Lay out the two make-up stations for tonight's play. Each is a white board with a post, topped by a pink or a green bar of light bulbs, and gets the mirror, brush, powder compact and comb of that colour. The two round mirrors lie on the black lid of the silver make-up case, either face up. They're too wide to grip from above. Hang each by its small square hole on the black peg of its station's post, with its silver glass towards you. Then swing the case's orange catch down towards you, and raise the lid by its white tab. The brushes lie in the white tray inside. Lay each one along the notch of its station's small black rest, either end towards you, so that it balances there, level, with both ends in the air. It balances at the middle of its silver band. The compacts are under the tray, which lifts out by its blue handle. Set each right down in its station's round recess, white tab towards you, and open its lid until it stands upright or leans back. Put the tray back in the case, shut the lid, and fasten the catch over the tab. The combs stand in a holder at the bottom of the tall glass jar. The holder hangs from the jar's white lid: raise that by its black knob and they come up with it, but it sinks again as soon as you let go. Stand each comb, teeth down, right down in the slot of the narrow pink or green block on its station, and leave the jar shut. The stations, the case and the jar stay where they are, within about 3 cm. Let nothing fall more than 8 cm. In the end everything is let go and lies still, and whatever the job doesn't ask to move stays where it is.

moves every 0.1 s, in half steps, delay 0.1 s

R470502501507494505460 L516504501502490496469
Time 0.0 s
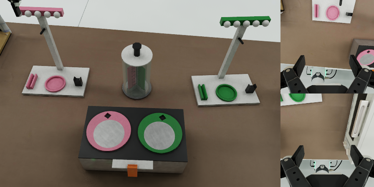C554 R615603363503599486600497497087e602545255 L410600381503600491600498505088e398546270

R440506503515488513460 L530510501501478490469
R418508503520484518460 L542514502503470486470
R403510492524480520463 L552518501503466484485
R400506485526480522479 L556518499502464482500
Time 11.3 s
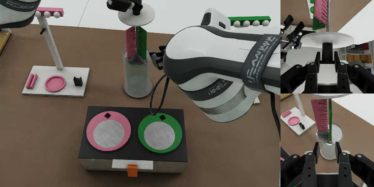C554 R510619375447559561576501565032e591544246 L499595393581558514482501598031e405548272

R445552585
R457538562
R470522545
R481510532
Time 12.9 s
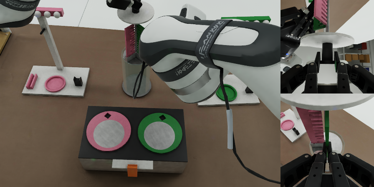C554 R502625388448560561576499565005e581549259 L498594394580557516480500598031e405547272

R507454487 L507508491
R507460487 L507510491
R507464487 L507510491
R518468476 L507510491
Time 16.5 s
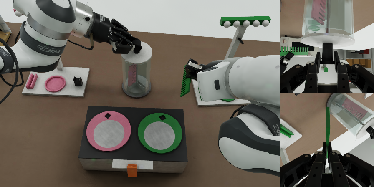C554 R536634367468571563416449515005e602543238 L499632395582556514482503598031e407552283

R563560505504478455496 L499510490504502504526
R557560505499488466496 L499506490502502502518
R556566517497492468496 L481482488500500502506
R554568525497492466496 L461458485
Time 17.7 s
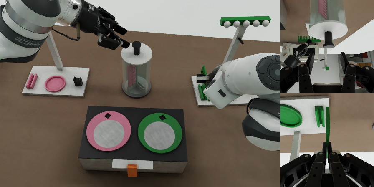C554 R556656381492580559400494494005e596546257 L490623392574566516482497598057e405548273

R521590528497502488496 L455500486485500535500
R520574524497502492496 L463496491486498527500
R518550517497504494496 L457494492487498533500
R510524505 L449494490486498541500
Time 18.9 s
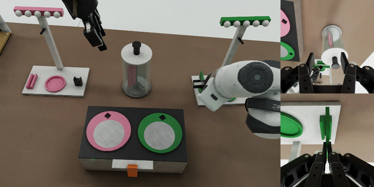C554 R558669386496581558400499495005e596551270 L472620383525597505485499599057e405547271

R505494490 L468508519492492529500
R505496490 L466510519492492529500
R503500490 L463508517493490531500
R501500494 L465504517495490531500
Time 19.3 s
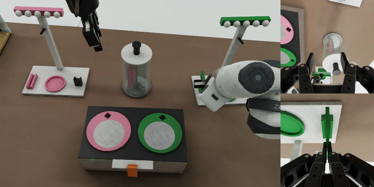C554 R558668386497581558400500495005e596551269 L470620382515599502486500599057e406548274

L467502517495490531500
L472502519496490524500
L476502520498490518500
L478504522499490514500
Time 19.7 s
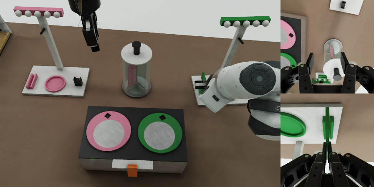C554 R559668385497581558400500495005e596550268 L468619382506600500486500599057e407549276

L478506520499490514500
L478506520499490514500
L478506520499490514500
L484504520499492510500
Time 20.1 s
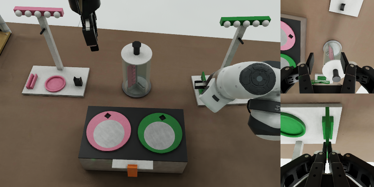C554 R559668385497581558400500495005e596550268 L466620382504600500485500599057e407549276

L491502515499494506500
L497502508
hold
hold
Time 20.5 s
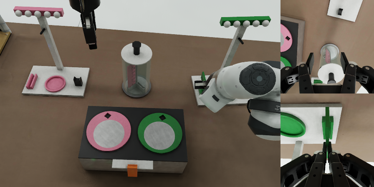C554 R559668385497581558400500495005e596550268 L465620385500600500481500598057e408550279

L500496496
L497496494
L498498496
L498498496
L498498496
L498498496
L498498496
L498498496
R499506508 L503498492509494489478
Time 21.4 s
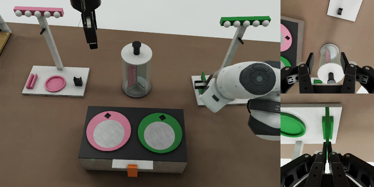C554 R559668385497581558400500495005e596550268 L465620385500600500481500598057e408550279

R499510514 L509496489518488478478
R498520518500498500496 L513496485525480468479
R498532520 L512496475527476460494
R497544516 L505498469526474456500
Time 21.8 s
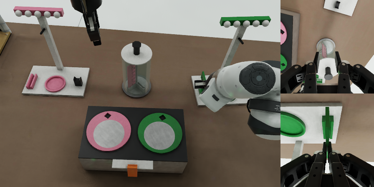C554 R559669385497581558400500495005e596551269 L469619386508599509477493597035e407549274

R499552514 L501498470524474454500
R497540512 L501498470524472454500
R499530512 L502498474524474454500
R501522508 L502498476524474454500
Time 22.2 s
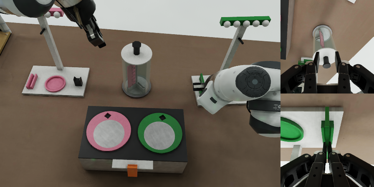C554 R558673386497581558400500495005e595552272 L472618384526594523464488592035e403545261

R501514508 L502496478522476452500
R501514506 L500496478522480452500
R501514506 L500494480522480452500
R500514504500498500532 L498492482522480452500
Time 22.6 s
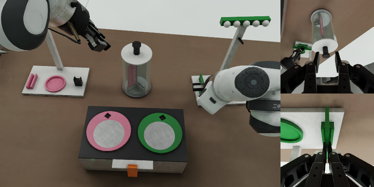C554 R558674387497581558400500495005e595553273 L475618381544582536451489586035e401544252

R500514504500500500532 L496492482522480452500
R501484492500500500532 L495492484520482456500
R497448484500500502520 L491492485516482458500
R494428480500498502506 L489492489513486467500
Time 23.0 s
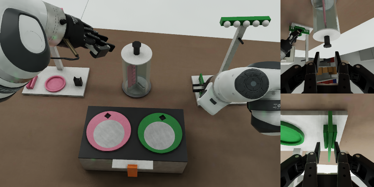C554 R559675387497581558400500495033e595554274 L478617379559566547441494581035e397544248

R496418472 L505504506511488471500
R502420458 L520516522512488473500
R510438453 L514516525508490481500
R514456455 L507516532505490492500
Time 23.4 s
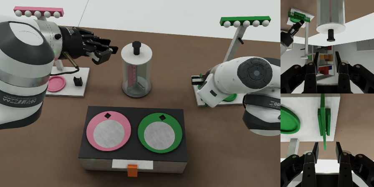C554 R557668389495581559400498494036e595552271 L481617377567552553438500579035e394544249

R497456462494508501520 L497514534502490498500
R489460469490510501520 L489510531502492500500
R467446473484514505520 L486510527502492500500
R473452470486512503507 L486508523500492500500
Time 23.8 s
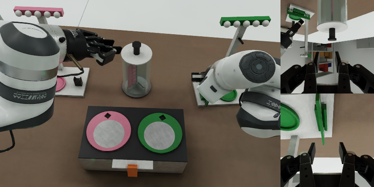C554 R555664388495582557400495498053e595550267 L483618379568550554437501578035e395544252

R465442473482516506500 L490508519500494500500
R460432479479520508500 L497506512
R468440483482516506500 L501504506
R457434488480516506500
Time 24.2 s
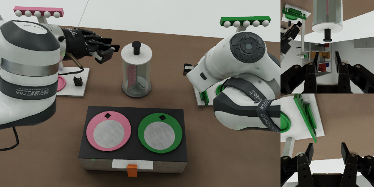C554 R548658388496587550401490508056e593549264 L481619381566550556435500576035e396544253

R451434488477520508500
R461446485481516508500
R447442487479516508500
R437444488475520510500
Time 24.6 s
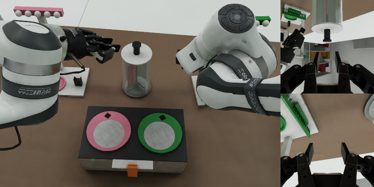C554 R542650389497590543403488520056e592549264 L482619382566550556435500576035e396544254

R445456487479518510500
R455470488482550524500
R471488487487584537500
R482500481488612547500
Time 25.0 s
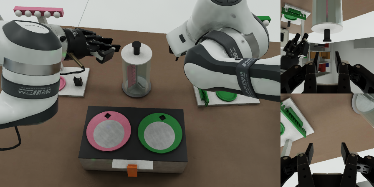C554 R537644390498593537409483538056e591549265 L482619382566550556435500576035e396544254

R488500479488622551500
R488496479488628551500
R488492479491630553500
R488492479491630553500
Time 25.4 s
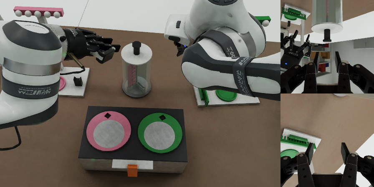C554 R537645391498593536457467584056e590550266 L482619382566550556435500576035e396544254

R488492479489630553500
R472480482485586554500
R457468486485542554500
R447456491487508553500
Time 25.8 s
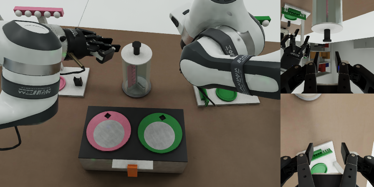C554 R535644390494594535520467592056e590550266 L482619382566550556435500576035e396544254

R445448495491494555500
R445446493495486555500
R441444493495484553500
R439444491497482553500
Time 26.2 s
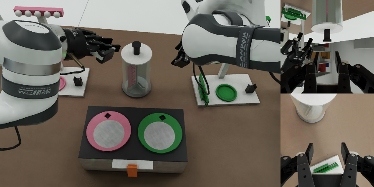C554 R528639392469590530529479594056e591550266 L482619382566550556435500576035e396544254

R435442492497480553500
R433444490495480553500
R433444492493478555500 L498502498
R431442492493478555500 L498504498
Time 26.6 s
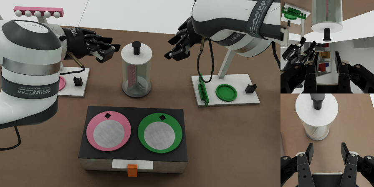C554 R521633393446580525527488595056e592550267 L482619382566550556435500576035e396544254

R431442494495478555500 L498504498
R443452493496482543500
R443466493499486532500
R443476491500488524500
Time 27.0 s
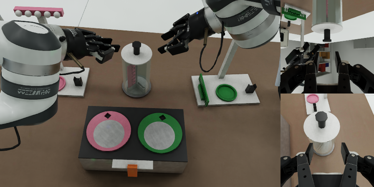C554 R516629394428567518523498597056e594552272 L481619381566550556435500576035e396544254

R441480489502490520500
R445482487502490518500
R451480488503492516500
R455480488503492516500
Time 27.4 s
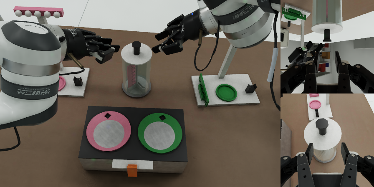C554 R511630395425564516521500598056e594554275 L481619381566550556435500576035e396544254

R457478488503492516500
R457480490503492516500
R459480490503492516500
R463478487503494514500
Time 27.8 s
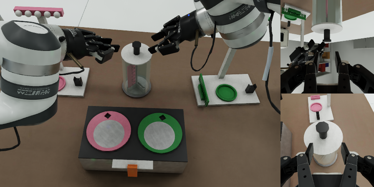C554 R508630395423562515520501598056e593555277 L481619381566550556435500576035e396544254

R469476487505494512500
R473472484505494512500
R473470484505494510500
R475472484505494510500
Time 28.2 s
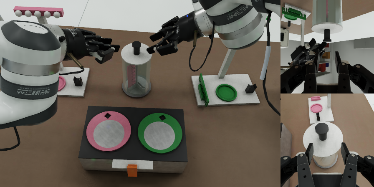C554 R507631395422561514519501598056e593556278 L481619381566550556435501576035e396544254

R475472484505494510500
R478478484503496510500
R489484487501498506500
R499490490
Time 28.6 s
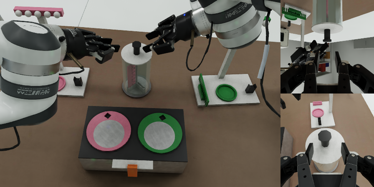C554 R503629394420558514517500598056e593556278 L481619381566550556435501576035e396544254

R507494491
R507494493
R507496493
R505498493
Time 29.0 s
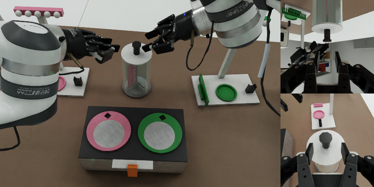C554 R503628394419557514517501599056e593556278 L481619381566550556435501576035e396544254

R501500494
R501504492
R501506494
R501506494
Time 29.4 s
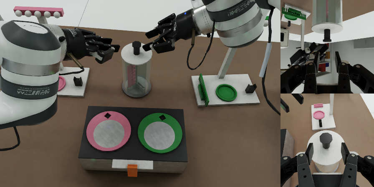C554 R503627394419557514517501599056e594556277 L481619381566550556435501576035e396544254

R502504498
hold
hold
hold
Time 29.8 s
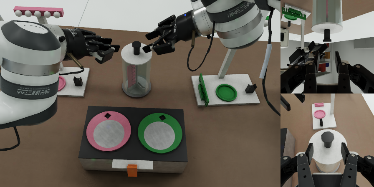C554 R503628393419557513517501599056e593555277 L481619381566550556435501576035e396544254

hold
R478512506502500500494
R455524508502500500494
R445532511502500500494
R441536515
R455532518
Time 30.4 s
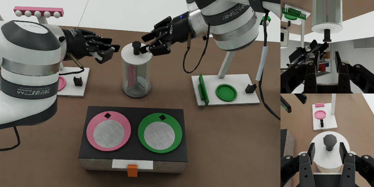C554 R500629392419558513516500599050e593556277 L481619381566550556435501576035e396544254

R472524523
R480514524
R482508524
R482506524
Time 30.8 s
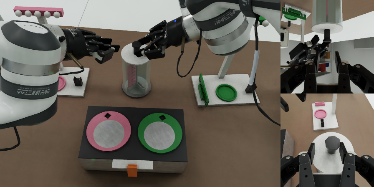C554 R497632392420558514517500599050e591557278 L481619381566550556435501576035e396544254

R482506524
R484506522500500502460
R487506517500500502460
R493504513500500500460
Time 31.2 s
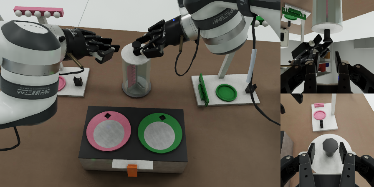C554 R496632394419557514517500599042e591558280 L481619381566550556435501576035e396544254

R496502504500500498466
R498462496500498498471
R500424496500500498471
R502386496500500498471
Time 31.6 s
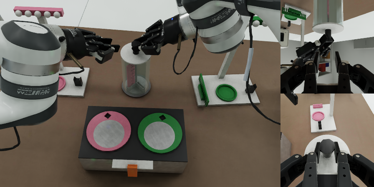C554 R495631395419557514517500599030e591559281 L481619381566550556435501576035e396544254

R503356494
R507342487
R511338485
R513340483
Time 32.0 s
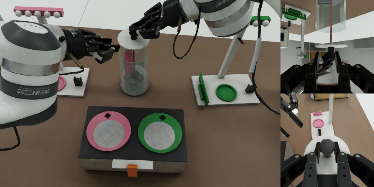C554 R494615397419557514517500599030e591557279 L481619381566550556435501576035e396544254

R515344483
R513386485
R513426485
R511462485
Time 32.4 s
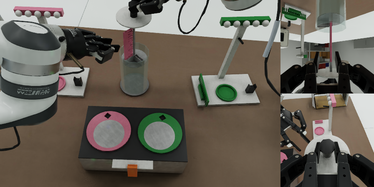C554 R494597397418556514517500598030e591555276 L481619381566550556435501576035e396544254

R511482485
R513486485
R513488485
R511490485
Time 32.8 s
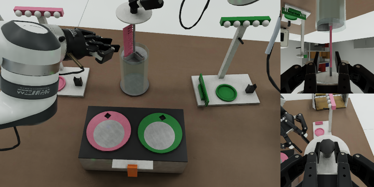C554 R494594396418556514517500599030e591555275 L481619381566550556435501576035e396544254

R509494487
R507500489
R505506492
R503510494
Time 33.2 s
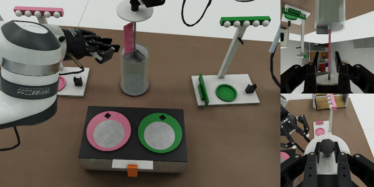C554 R495592395419557514517499599030e591554274 L481619381566550556435501576035e396544254

R503512494
R502510496
R500506496
R500502496
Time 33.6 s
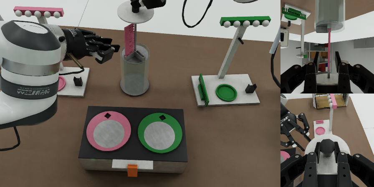C554 R495593395419557514517500599030e591554274 L481619381566550556435501576035e396544254

hold
hold
hold
hold
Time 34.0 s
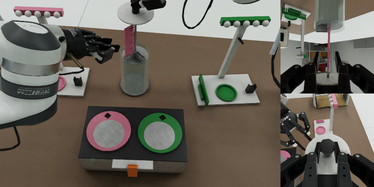C554 R495593394420558514517500599030e591554273 L481619381566550556435501576035e396544254

hold
hold
hold
hold
hold
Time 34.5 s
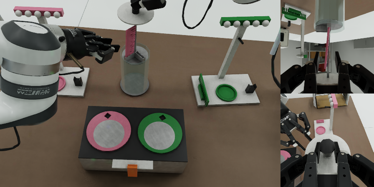C554 R495593394420558514517500599030e591554273 L481619381566550556435501576035e396544254

hold
L518516519500500500494
L533532537500498500494
L545542550500498502494
L554548564
L552548566
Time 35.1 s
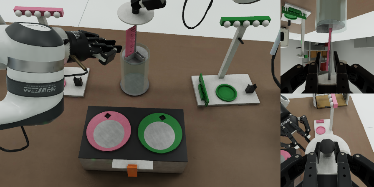C554 R496593394420558514517500599030e591554273 L484621382567549556435501576029e398544256

L543542560
L530532550
L519520536
L510512527
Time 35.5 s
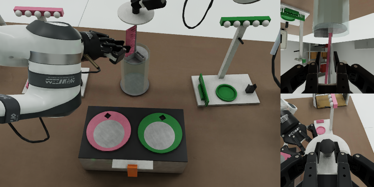C554 R496593394420558514517500599030e591553273 L489626387567550556435501576029e404545263

L508508521
L506508518
L506508518
L505510516500498502472
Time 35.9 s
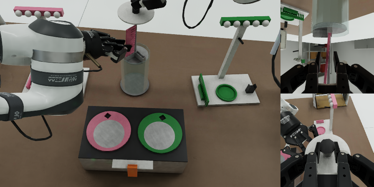C554 R496593395419557514517500598030e591553273 L490626389567549556435501576029e405546264

L505510514500498502472
L503508510500498502474
L501504506500500502489
L500482500
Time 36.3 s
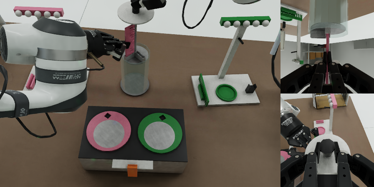C554 R496593395419557514518500598030e591553273 L490627390566550557435500576005e406546266

L498460498
L498450498
L498442496
R498500496 L497444494
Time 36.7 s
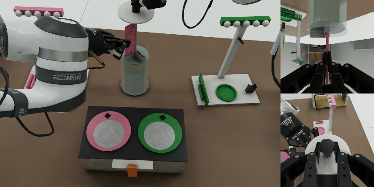C554 R496593395419557515518500598030e591553273 L491626391565551556435499576005e406546266

R496502496 L497450494
R495504494 L497456492
R495506494 L497460492
R495506494 L487462485
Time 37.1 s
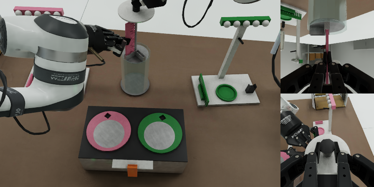C554 R496592395419557515518500598030e591553273 L491624391565551556435499576005e406546265

R495506494 L476462478
R497506494 L451466464
R500506496 L426478452
R502506502 L419490447
